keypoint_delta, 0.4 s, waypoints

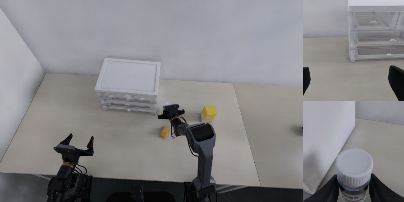R 126 953 554, -21 45 87, 97 -1 24, 36. L -319 823 302, 11 22 97, 99 2 -12, 98. Camera 1016, 2 84 53, 100 -3 0

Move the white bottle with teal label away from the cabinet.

R505520511510496504489496499
